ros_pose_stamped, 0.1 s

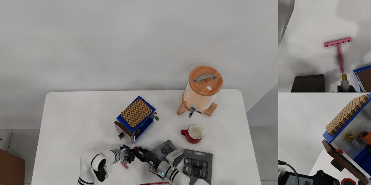R 328 43 127, 63 71 -31, 35 -61 -71, 40. L 323 72 107, 26 -41 -87, 89 45 5, 16. Camera 55 46 1328, 44 -2 -90, -7 -100 -1
right_pose: {position: {x: 0.3279, y: 0.0426, z: 0.1270}, orientation: {x: -0.808, y: -0.003, z: -0.391, w: 0.440}}
right_gripper: {position: 0.0404}
left_pose: {position: {x: 0.3229, y: 0.0715, z: 0.1071}, orientation: {x: 0.511, y: 0.822, z: -0.111, w: 0.224}}
left_gripper: {position: 0.0156}

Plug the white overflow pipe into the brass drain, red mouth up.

right_pose: {position: {x: 0.3317, y: 0.0462, z: 0.1281}, orientation: {x: -0.807, y: -0.001, z: -0.392, w: 0.442}}
right_gripper: {position: 0.0410}
left_pose: {position: {x: 0.3229, y: 0.0715, z: 0.1071}, orientation: {x: 0.512, y: 0.822, z: -0.111, w: 0.224}}
left_gripper: {position: 0.0000}
